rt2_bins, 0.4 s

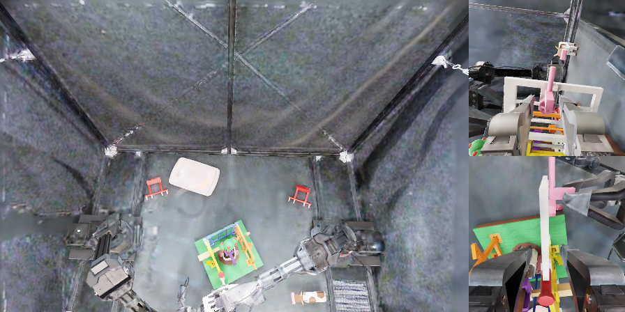R -202 1 182, 8 3 -100, -30 95 1, 31. L -260 16 121, 28 -96 0, -11 -3 -99, 31. Camera -197 -1 1249, 44 -2 -90, 2 -100 3

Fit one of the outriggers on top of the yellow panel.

0 127 127 136 127 128 129 134 126 137 129 128 128 128 129
